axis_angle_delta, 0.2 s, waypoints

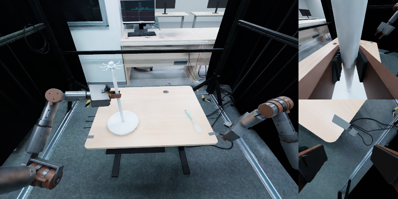R 576 -445 77, 30 1 -95, 63 -75 19, 72. L 722 174 245, 40 -88 -27, -91 -42 0, 20. Base. Camera 150 -3 696, 76 0 -65, 0 -100 -1

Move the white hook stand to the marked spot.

right rotation: -0.83 -0.09 -0.56 0.1
left position: 0.0 0.0 -0.4; rotation: 0.05 -0.97 -0.24 0.6; gripper: 0.0
base: 0.0 0.0 0.0
